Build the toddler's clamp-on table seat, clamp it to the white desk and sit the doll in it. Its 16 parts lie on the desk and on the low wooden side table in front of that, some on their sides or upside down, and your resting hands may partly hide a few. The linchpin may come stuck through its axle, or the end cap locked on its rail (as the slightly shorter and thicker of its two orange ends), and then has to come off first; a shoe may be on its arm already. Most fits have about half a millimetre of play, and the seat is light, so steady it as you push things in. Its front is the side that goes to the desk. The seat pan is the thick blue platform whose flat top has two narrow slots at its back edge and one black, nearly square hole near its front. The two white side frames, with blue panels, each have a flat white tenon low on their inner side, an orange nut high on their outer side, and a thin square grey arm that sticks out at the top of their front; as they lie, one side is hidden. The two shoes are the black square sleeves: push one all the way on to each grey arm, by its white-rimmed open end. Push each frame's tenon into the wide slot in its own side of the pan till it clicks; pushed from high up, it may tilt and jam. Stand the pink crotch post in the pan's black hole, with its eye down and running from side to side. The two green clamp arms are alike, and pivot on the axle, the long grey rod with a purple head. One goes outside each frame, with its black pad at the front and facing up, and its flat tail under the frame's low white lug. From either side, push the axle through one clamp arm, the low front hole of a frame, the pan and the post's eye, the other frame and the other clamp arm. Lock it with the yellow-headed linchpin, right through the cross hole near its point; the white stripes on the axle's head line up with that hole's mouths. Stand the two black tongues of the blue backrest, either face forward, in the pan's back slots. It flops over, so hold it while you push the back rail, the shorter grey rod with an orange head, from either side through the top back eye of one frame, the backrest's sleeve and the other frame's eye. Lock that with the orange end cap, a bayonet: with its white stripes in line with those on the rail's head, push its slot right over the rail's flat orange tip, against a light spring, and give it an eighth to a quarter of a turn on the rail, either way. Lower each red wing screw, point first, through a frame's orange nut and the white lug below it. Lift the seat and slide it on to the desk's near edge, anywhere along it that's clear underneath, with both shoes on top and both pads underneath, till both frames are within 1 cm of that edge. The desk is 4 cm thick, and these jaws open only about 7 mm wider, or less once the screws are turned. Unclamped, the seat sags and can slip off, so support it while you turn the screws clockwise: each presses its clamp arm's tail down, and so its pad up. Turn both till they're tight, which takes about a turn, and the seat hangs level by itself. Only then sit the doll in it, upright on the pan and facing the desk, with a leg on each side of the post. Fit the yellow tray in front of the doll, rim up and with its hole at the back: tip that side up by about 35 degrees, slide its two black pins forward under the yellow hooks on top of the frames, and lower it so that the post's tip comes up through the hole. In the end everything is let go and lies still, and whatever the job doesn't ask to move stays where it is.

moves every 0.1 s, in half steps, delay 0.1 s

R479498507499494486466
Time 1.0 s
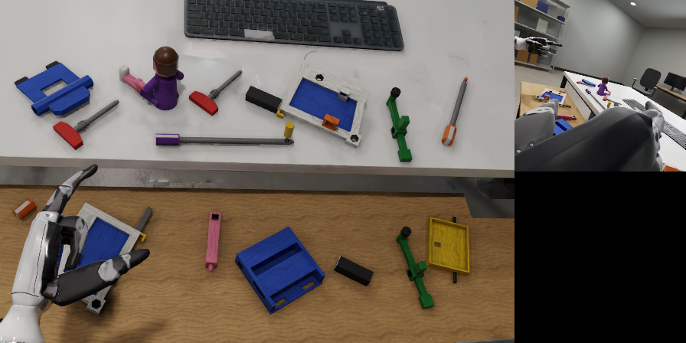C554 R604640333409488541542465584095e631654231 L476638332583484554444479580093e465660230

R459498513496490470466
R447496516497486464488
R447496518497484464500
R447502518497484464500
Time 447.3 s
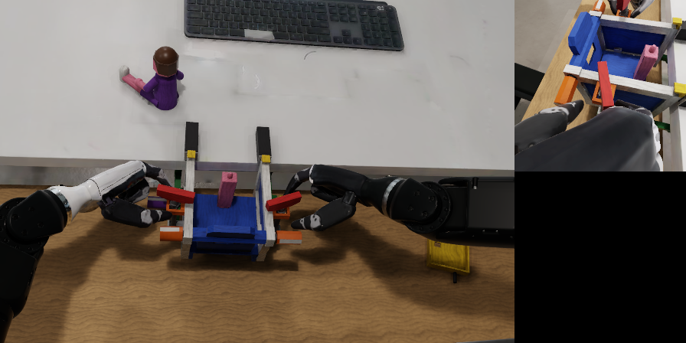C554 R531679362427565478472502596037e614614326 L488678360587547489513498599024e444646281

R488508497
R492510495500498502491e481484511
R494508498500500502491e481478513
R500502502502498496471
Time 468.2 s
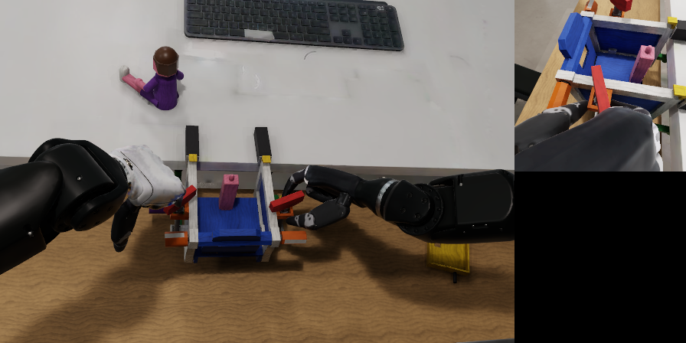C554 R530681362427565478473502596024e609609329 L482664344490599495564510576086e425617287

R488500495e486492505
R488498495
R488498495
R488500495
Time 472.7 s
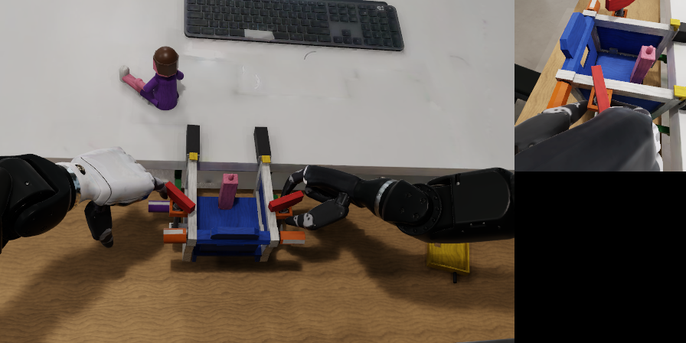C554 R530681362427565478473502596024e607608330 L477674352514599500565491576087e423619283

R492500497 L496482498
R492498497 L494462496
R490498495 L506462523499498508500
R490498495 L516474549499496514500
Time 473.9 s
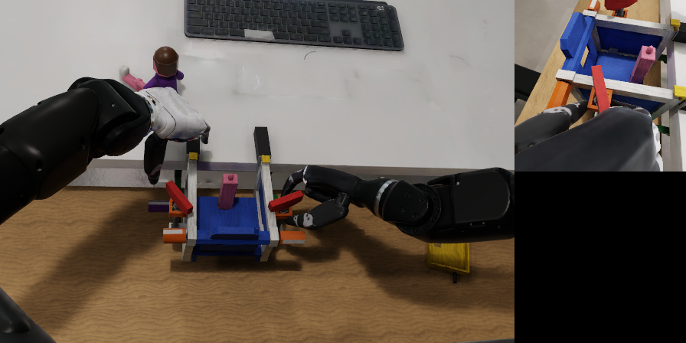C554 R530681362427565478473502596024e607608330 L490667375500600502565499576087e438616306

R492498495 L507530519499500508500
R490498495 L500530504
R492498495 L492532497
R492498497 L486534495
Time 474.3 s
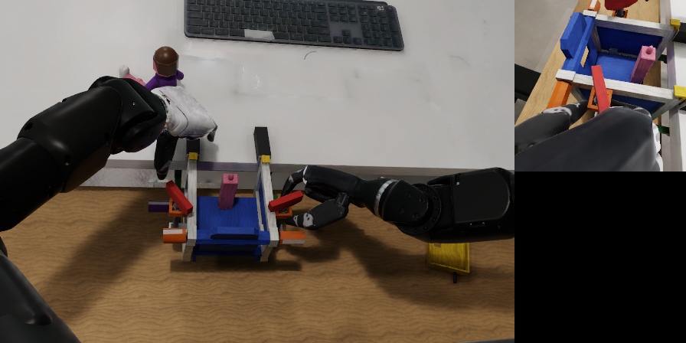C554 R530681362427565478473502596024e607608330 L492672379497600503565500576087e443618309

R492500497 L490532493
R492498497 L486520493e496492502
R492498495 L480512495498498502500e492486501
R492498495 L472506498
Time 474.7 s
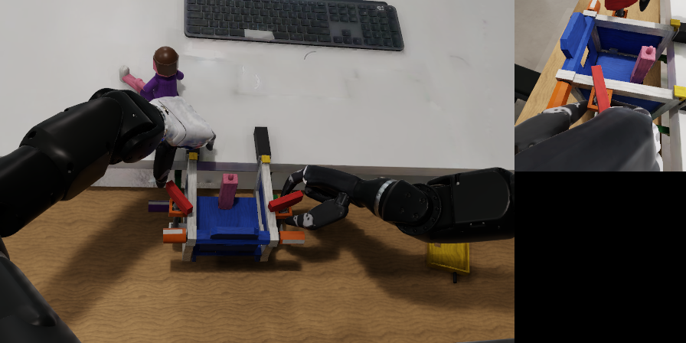C554 R530681362427565478473502596024e607608330 L492676377497600501566501575087e443619309

R492498497 L474502502
R492500497 L476504500
R492500495 L478504498
R492498495 L480504499
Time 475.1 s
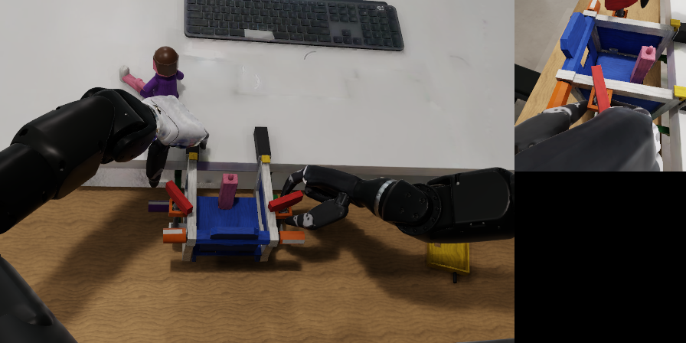C554 R530681362427565478473502596024e607608330 L490676378497600502565500576087e442617309

R492498495 L480506499
R492500497 L482506499
R492500497 L482506499
R492498495 L482506499
R492498495 L482506499
R492498497 L484506499
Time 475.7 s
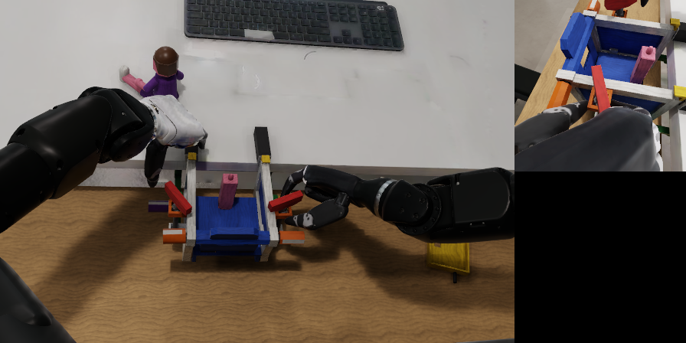C554 R530681362427565478473502596024e607608330 L489676378497600502565500576087e442617309

R492500497 L488504499
R492498495 L490504499
R492498495 L492504501
R492500497 L492502501
R492500497 L494502502
R492498495 L494502502
R492498495 L494502502
R492500495 L494500502
R492500497 L496500502
R492500495 L496500502
R492498495 L496502500
R492498495 L496502500
R492500497
R492500497
R492498495
R492500495
R492500495 L494500502
R492500495 L492500501
R492498495 L488502499
R492498495 L486502499
R492500495 L488502499
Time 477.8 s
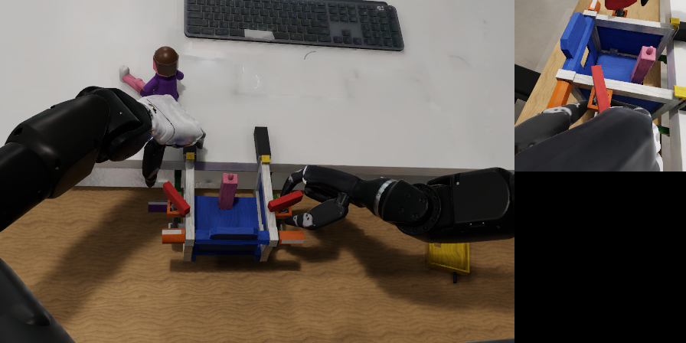C554 R530681362427565478473502596024e607608330 L488676378497600502565500576087e441617309

R492500497 L488502499
R492500495 L488502499e494490502
R492500495 L488502499e494490502
R492498495 L488502499
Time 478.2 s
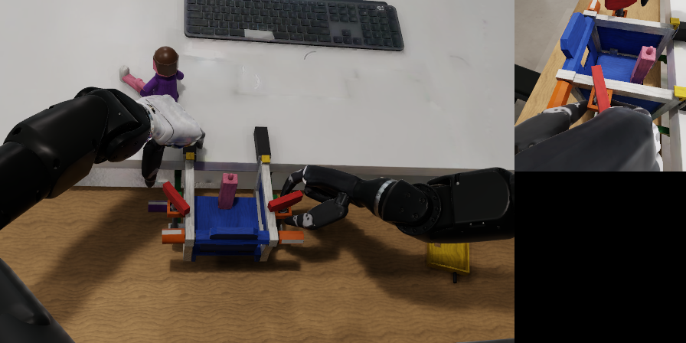C554 R530681362427565478473502596024e607608330 L488676378498600502565500576087e441616309

R492500495 L488502499
R492500495 L490502499
R492498495 L490502497
R492500495 L490502499
R494500498 L490502499
R492500497 L488502499
R492500495 L490502499
R492498495 L490502499
R492498495 L486500499
R494500498 L484500499
R494500498 L480500499
R492500495 L476500498
R492498495 L478500498
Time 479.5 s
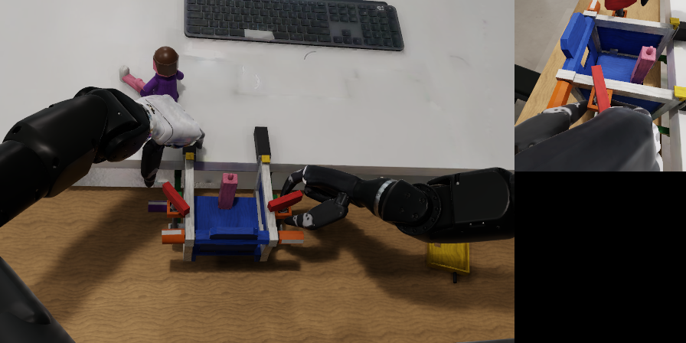C554 R530681362427565478473502596024e607608330 L488676378498600502566500575087e441616309

R492500495 L480500499
R494500498 L480500499
R494500498 L480500499
R492500495 L480500499
R492498495 L480500499
R492500495 L480500499
R492500495 L480500499
R492500495 L480500501
R492500495 L480500501
R492500495 L480500499
R492500495 L480500499
R492500495 L480500499
R492500495 L496500500
R492500495 L510500501
R492500495 L514486501
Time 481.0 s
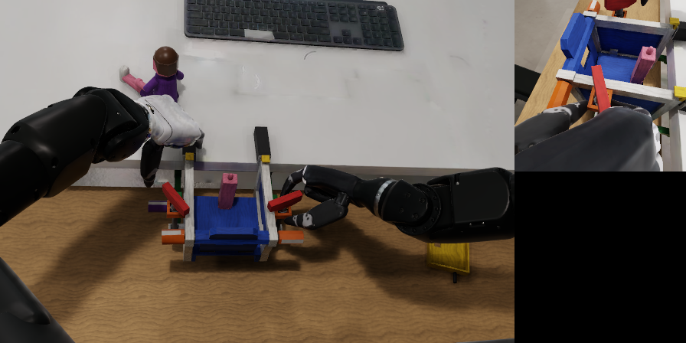C554 R530681362427565478473502596024e607608330 L488676378498600502565500576087e441615309

R492500495 L518470501
R492500495 L515450491498500500500
R492500495 L513434481496502498500
R492500495 L511446459492504493500
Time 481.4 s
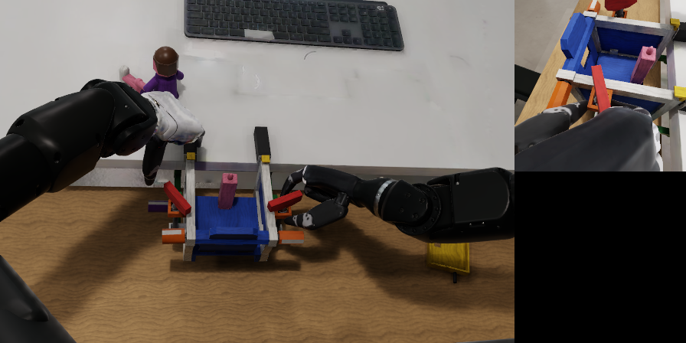C554 R530681362427565478473502596024e607608330 L486671377493600499561505579087e440613309

R492500495 L527468434489510491500
R492500495 L529484438489510491500
R492500495 L525490434486508493500
R492500495 L525490432486508493500
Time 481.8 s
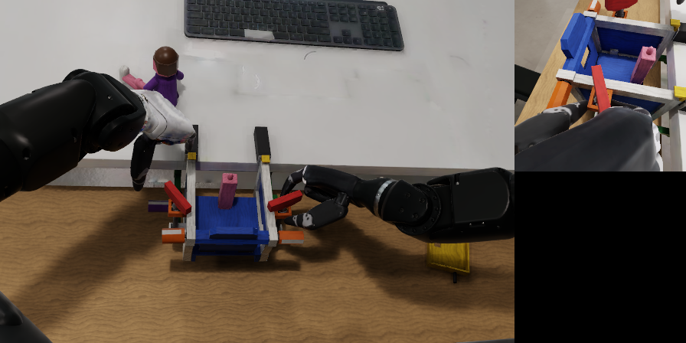C554 R530681362427565478473502596024e607608330 L484665368494599492560510579087e434609305

R492500495 L529488436489510491500
R492500495 L527490460493508491500
R494500496 L527492466495508492500
R492500495 L529492464494508494500
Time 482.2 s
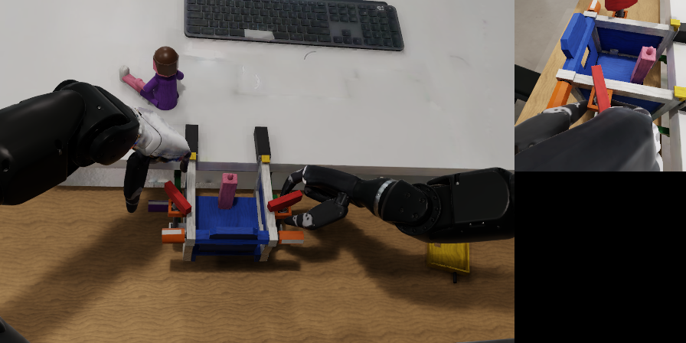C554 R530681362427565478473502596024e607608330 L484664359494599485560515579087e430608302

R492500495 L529492462492510493500
R494498496 L531492466495510492500
R492500495 L528494472497510492500
R494500498 L528494472495508492500
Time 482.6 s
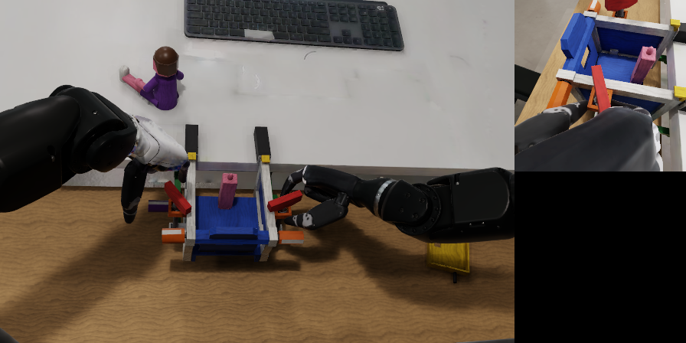C554 R530681362427565478473502596024e607608330 L483664355494598482560518578087e429607300

R494500498 L528494474495508492500
R494500496 L530492476496508494500
R492500495 L530492476496508494500
R492500495 L532494480499510492500
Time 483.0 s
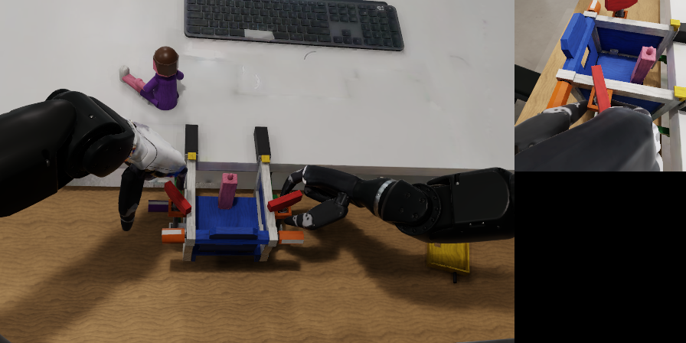C554 R530681362427565478473502596024e607608330 L483664352494598479559520578087e428606299

R494500496 L529494486499510492500
R492500495 L529496488499510492500
R494500496 L531494490501510492500
R492500495 L533494490501510492500
R492500495 L531494490501510492500
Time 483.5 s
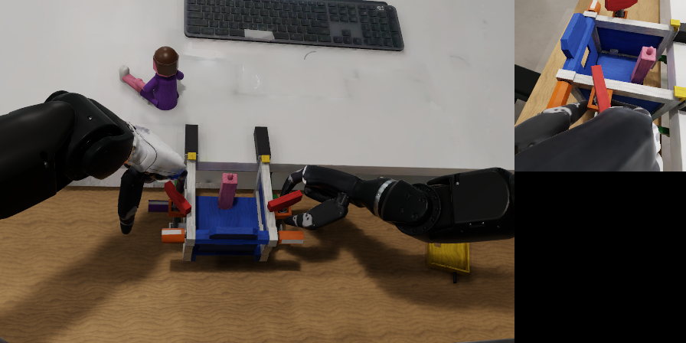C554 R530681362427565478473502596024e607608330 L483663351495597478560521578087e427606299

R494500496 L523496492500508494500
R494500496 L516498495500504496500
R492500495 L510498499
R494500498 L506500498
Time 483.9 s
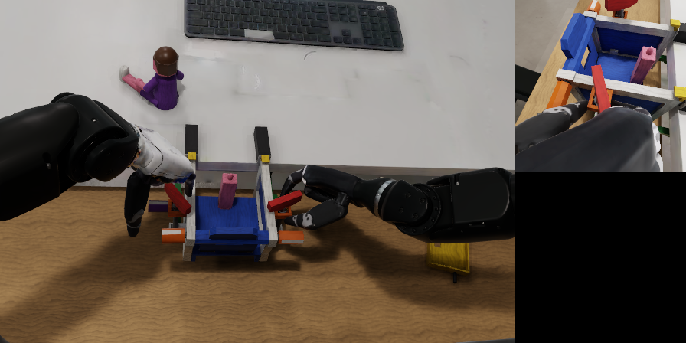C554 R530681362427565478473502596024e607608330 L486663349496598478562519576087e428607299

R494500496
R492498495
R492498495
R494500498
R498500500500500500514
R500500500500500500509
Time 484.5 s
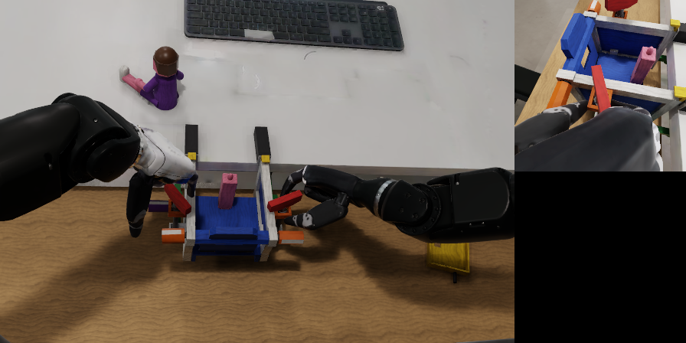C554 R530681362427565478473502596024e607608330 L486663349496598478563519575087e428607299

R500498500500500500512
R502498500500500500509
R520480505500500500505
R539464513e528458504
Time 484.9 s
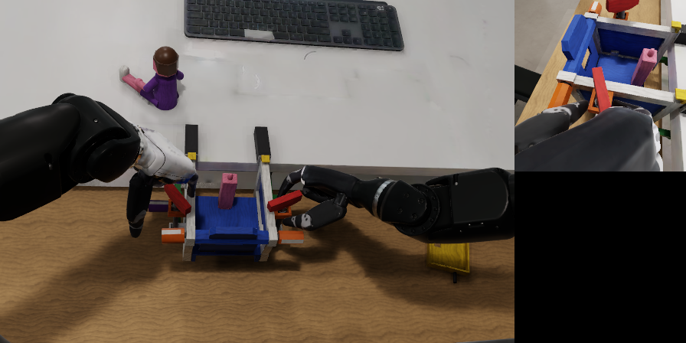C554 R529681362427565478472502596028e608607330 L486663349496598478563519575087e428607299

R534430523509502509520e540446503
R522404526519502513520
R510390523523502518511
R503384518525502520500
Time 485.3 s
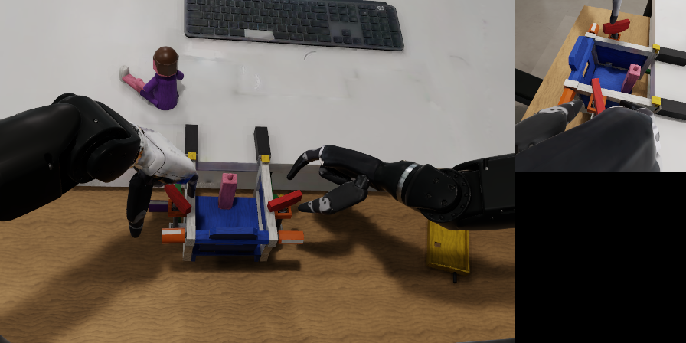C554 R532667364423561482472493596045e613599331 L486663349496598478563519575087e428607299

R503382514526504522500
R505384510524502522500
R508384507524502522500
R510382507526504522500e543476483
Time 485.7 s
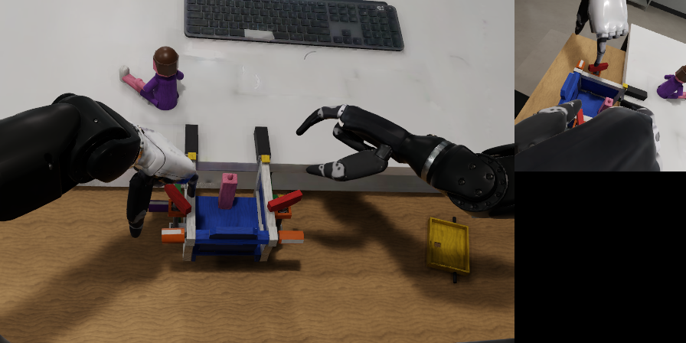C554 R531645366414550491475473593045e620591329 L486663349496598478563519575087e428607299

R512384501526504522500e543482481
R514386499526504522500
R518392497526504522500
R516390497530502522500
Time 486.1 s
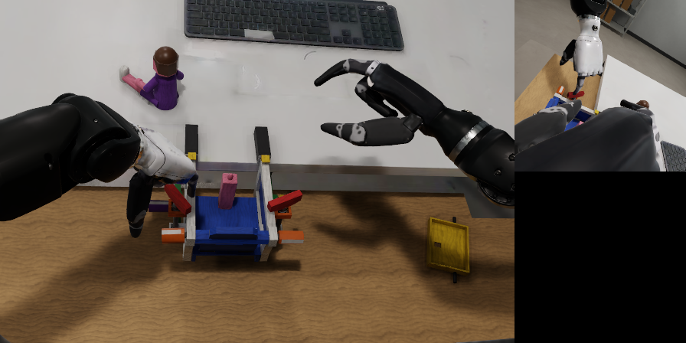C554 R531622365407536500481452586046e627587327 L486663349496598478563519575087e428607299

R514396497533502520500
R512404497533502520500e525506486
R504428500533498514500e515520491
R502452506533498510500
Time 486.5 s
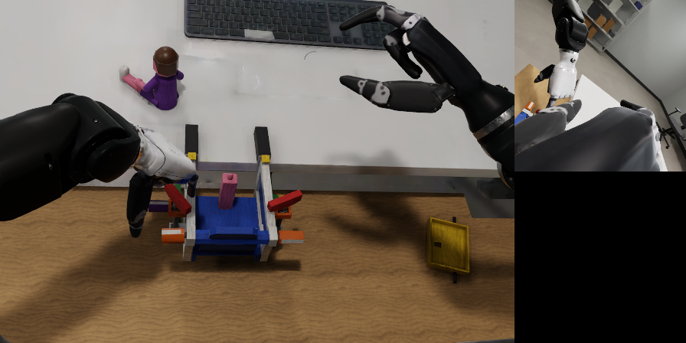C554 R531600363402521505489431571046e630585325 L486663349496598478563519575087e428607299

R489492511532498498500
R477512514533494492500
R467538516529492484500e471532512
R464558519526492478500e467532514
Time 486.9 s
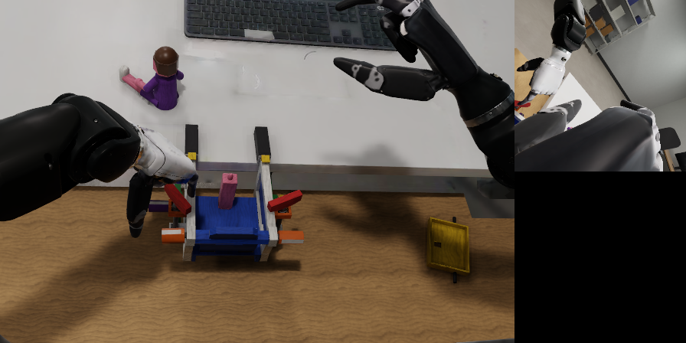C554 R528597364403522506484415551046e627588326 L486663349496598478563519575087e428607299

R467570518520494475500
R467572514518494473500
R477552508511494481500
R479550509511494481500
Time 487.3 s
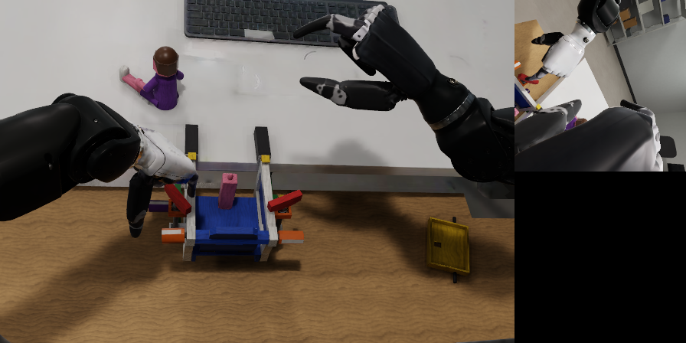C554 R521610367407536505468412536046e620593329 L486663349496598478563519575087e428607299

R475560512516494475500
R479552511512496479500
R479552509512496479500e475514506
R481562511514494473500e473516506
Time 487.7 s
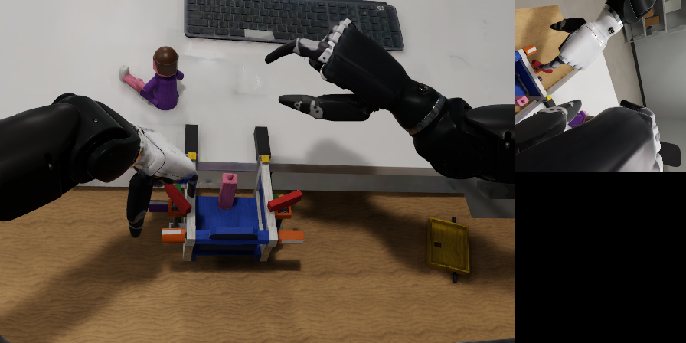C554 R516620368413549505454415526046e614594331 L486663349496598478563519575087e428607299

R485550511509498481500
R487554509510498479500
R487570511514496473500
R489554511512498479500
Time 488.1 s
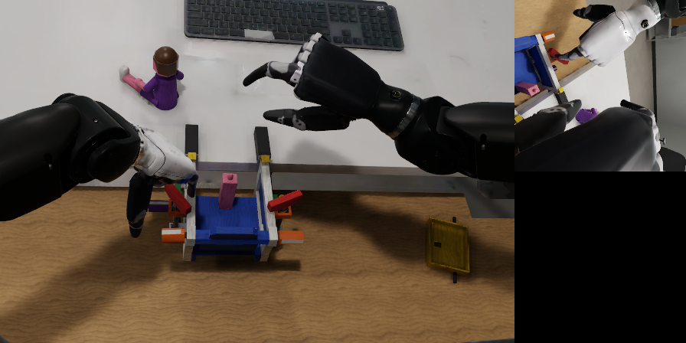C554 R512630369421561506441421517046e609596332 L486663349496598478563519575087e428607299

R489550511512498477500
R489562515514496471500
R493546514512498479500
R493548514512498479500
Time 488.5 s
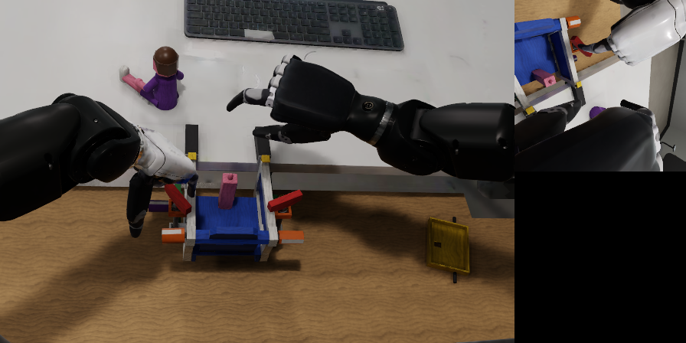C554 R509642371432572509428431509046e602597333 L486663349496598478563519575087e428607299

R495560520516498471500
R494568524519498465500
R492564522521498465500
R494558526521500465500e458514499
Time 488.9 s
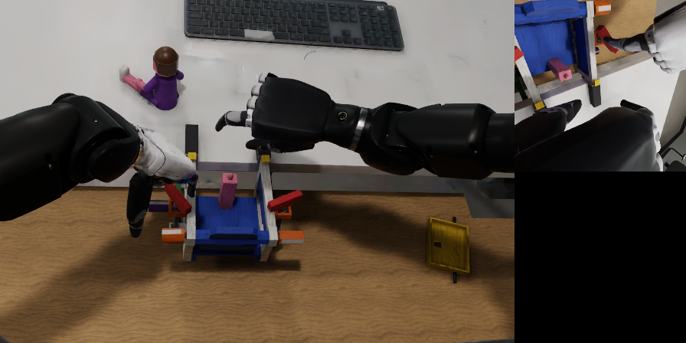C554 R508654374447583516416446500046e594599334 L486663349496598478563519575087e428607299

R496556526520500467500e458514497
R498548530520502469500
R500548530522502468500
R500538530524502468500
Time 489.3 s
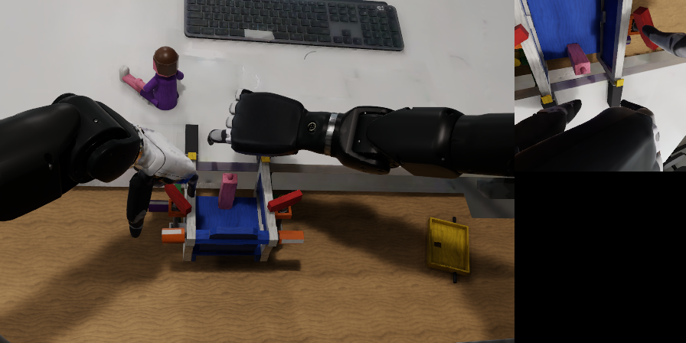C554 R507665378468590529405468494046e585600333 L486663349496598478563519575087e428607299

R500532532524504470500
R502524534524504470500
R501520536524504470500
R500520532520504479500
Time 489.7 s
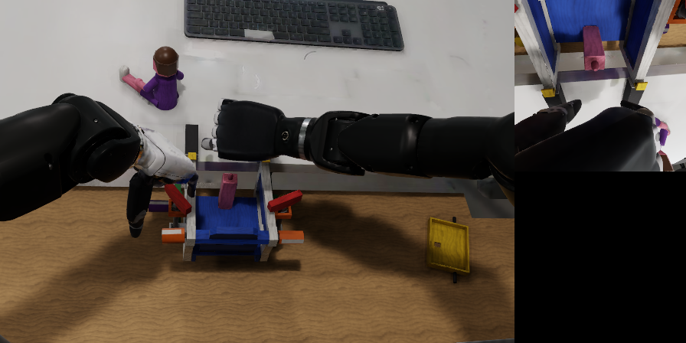C554 R507672384489589544401491492046e576602332 L486663349496598478563519575087e428607299

R500522526511502489500
R503522520506502494500
R507520511
R504518506
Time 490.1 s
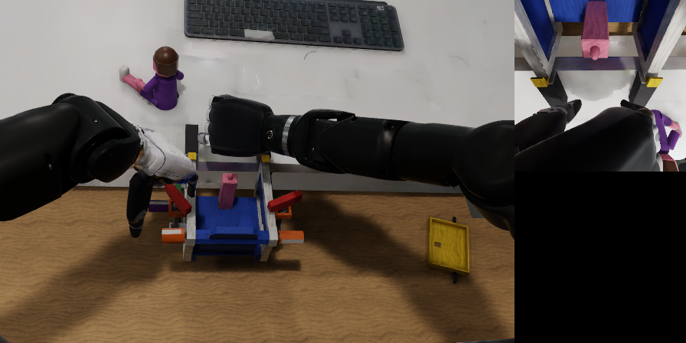C554 R507675390496586551400499494046e570605330 L486663349496598478563519575087e428607299

R505516508
R505516510
R505518508
R505518508
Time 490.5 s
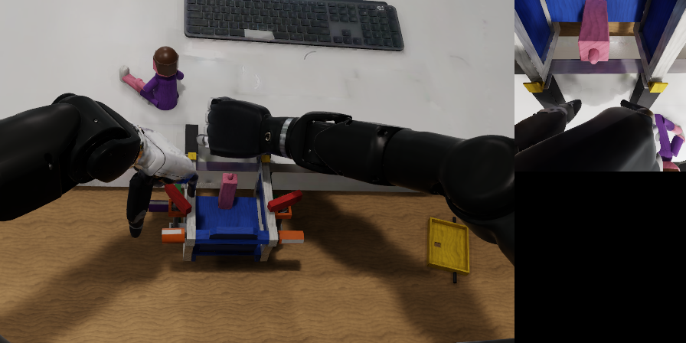C554 R507677391496586551400499494046e568609328 L486663349496598478563519575087e428607299

R506514504
R506508502500502498540
R508502503500500498540
R506500502500500500519
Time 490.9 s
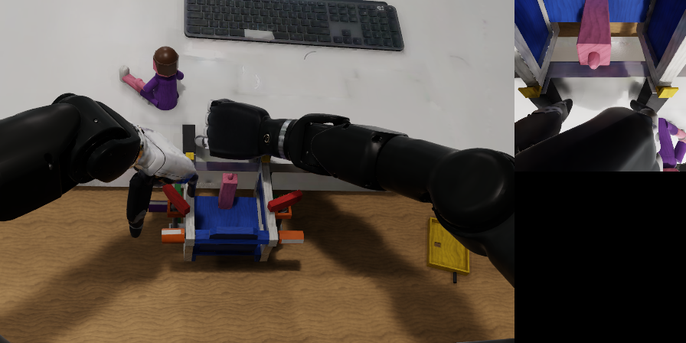C554 R507679392497586552400500494069e566611326 L486663349496598478563519575087e428607299

R508500505500500500514
R508502505500502500513
R508502503500500500513
R508502503500500500513
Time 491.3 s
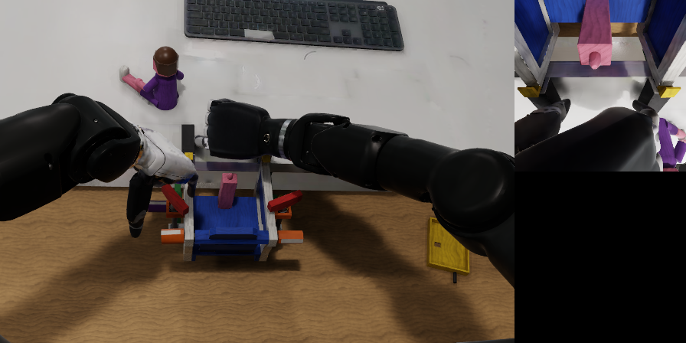C554 R507679392497586551400500494071e566611326 L486663349496598478563519575087e428607299

R508502503500500500513
R506502502500500500513
R504500502500500500513
R504500500500500500513
R504502500500500500513
R506500504502502500513
R506500504502502498513
R506502502500502498513
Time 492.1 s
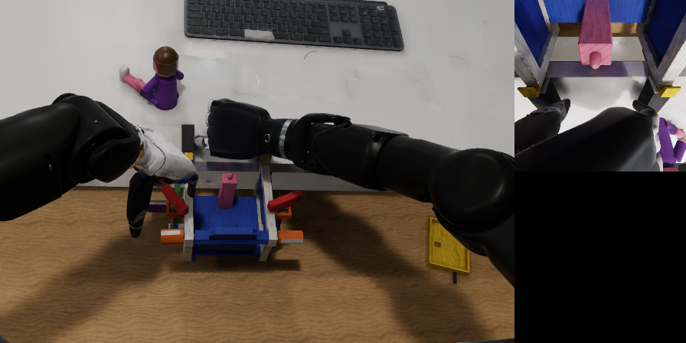C554 R507679392496586552400499494071e566611326 L486663349496598478563519575087e428607299

R504500502500502500513
R504500502500502500513
R504500502500500498513
R504500504500502498513
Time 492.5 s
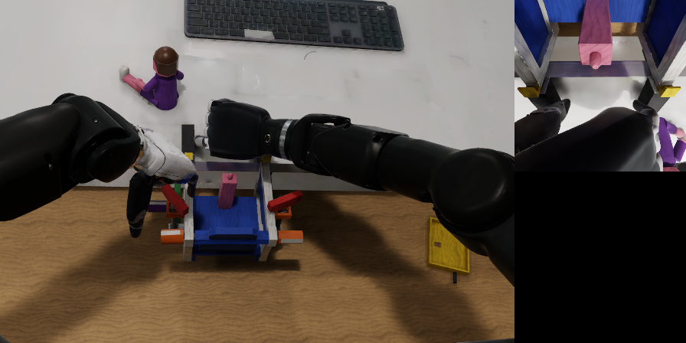C554 R507679392496585552400499494072e566611327 L486663349496598478563519575087e428607299

R502500502500500500513
R502500500500500500513
R502502500500500498513 L500516502
R502500500500500500513 L500534502500502498500
R502500500500500500513 L500540500
R502500502500500500513 L500540496
R502500502500502500513 L499522492502500504500
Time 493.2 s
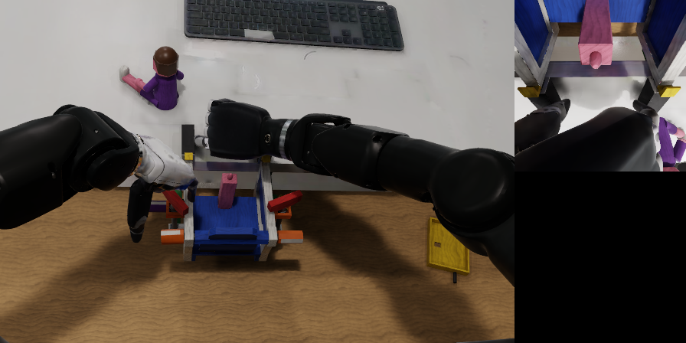C554 R507679392496586552400499494072e566611327 L486668350498598479563518575087e428609299

R502502500500500498513 L497508486506502506500
R502500500500500500513 L495500486508502507500
R502502500500500500513 L489502485508500507500
R502500500500500500513 L487504485508500507500
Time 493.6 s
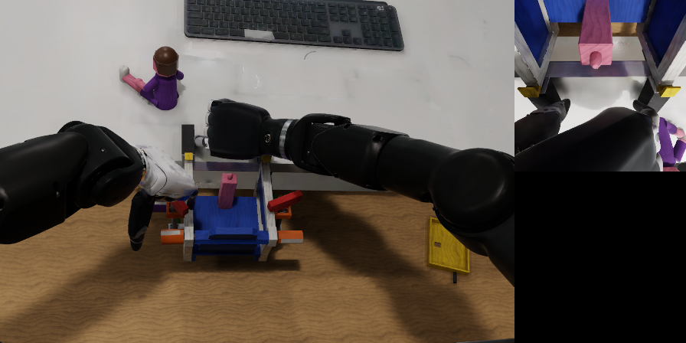C554 R507679392496586552400499494072e566611327 L486670348494598483563517576087e428611297

R502500500500500500513 L487506485508502505500
R502500502500502500513 L483506485508502503500
R504500504500502500513 L479508484508500503500e486514469
R502500502500502500513 L475510484506500502500e486516467
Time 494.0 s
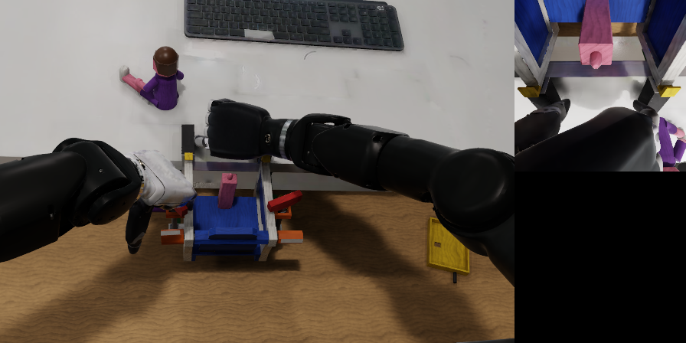C554 R507679392496586552400499494072e566611327 L486670347493599492564511576087e426611294

R502502500500500500513 L471512484504500502500
R502500500500500500513 L467512488504500502500
R502500500500500500513 L465514489504498502500
R502500500500500500513 L467514490
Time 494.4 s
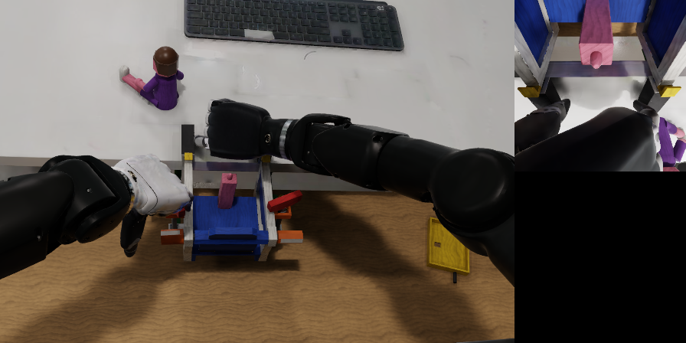C554 R507679392496586552400499494072e566611327 L485670347496600499566504575087e424614290

R502500502500502500513 L463514491500498504500
R504500504500502500513 L458514493502498502500
R502500502500502500512 L458514493500496504500e488502473
R502502500500500500512 L462512495497494508500e491504481
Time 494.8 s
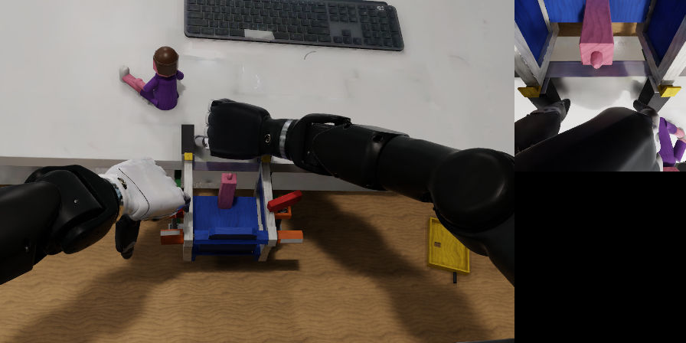C554 R507679392496585552400499494072e566611327 L484671346500600503568498574087e423614287

R502500500500500500512 L464512495495494510500
R500500500500500500512 L464512495495494510500
R502500500500502500512 L464512495495494510500
R502500500500500500512 L464512495495494510500
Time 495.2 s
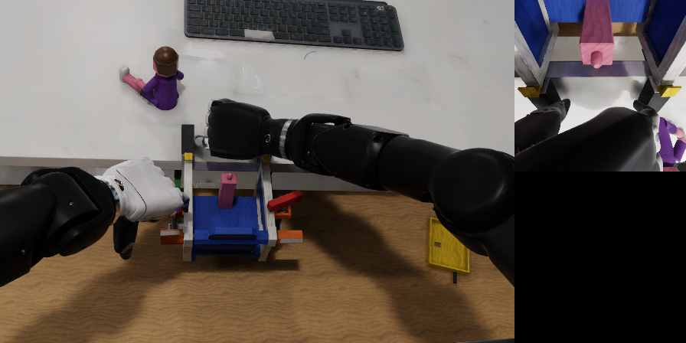C554 R507679392496585552400499494072e566611327 L484671346501600503568497574087e423615286

R504500502500502498512 L464512495495494510500
R502500502500502498512 L464512495495494510500
R504500504500502498512 L464512495495494510500
R504500504500502498512 L464512495495494510500
R502502500500500500512 L466512496495494510500
R502502500500500500512 L464512495497494510500
R502502500500500498512 L464512495495494510500
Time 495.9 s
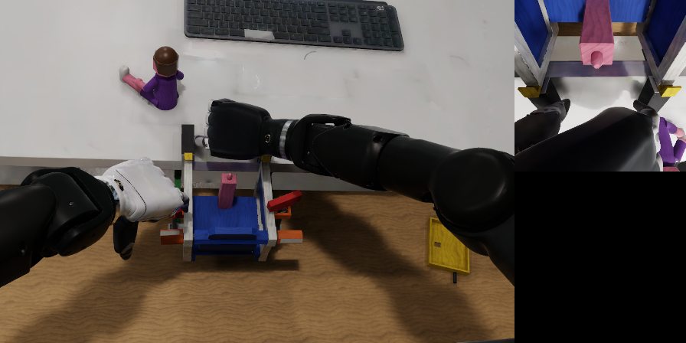C554 R507679392496585552400499494072e566611327 L484671346501600503568497574087e423615285

R500502500500500500512 L464512495495494510500
R500502500500500500512 L466512496495494510500
R500500498 L466512496495494510500
R498500498 L466512496495494510500
